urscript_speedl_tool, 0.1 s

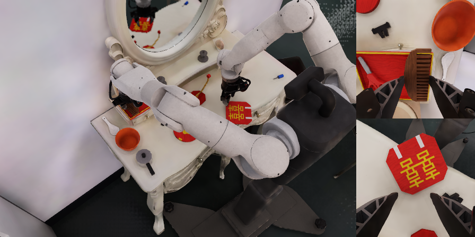R 235 1159 823, 12 99 -7, -50 0 -86, 63. L -213 1085 743, -10 99 13, -78 1 -63, 43. Camera 1357, 0 85 52, 100 0 0

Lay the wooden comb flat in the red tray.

speedl(in_tool([0.000, 0.000, 0.000, 0.00, 0.00, 0.00]), a=5) # right
rq_move(58) # right
speedl(in_tool([-0.014, 0.000, 0.012, 0.00, 0.00, 0.00]), a=5) # left
rq_move(254) # left
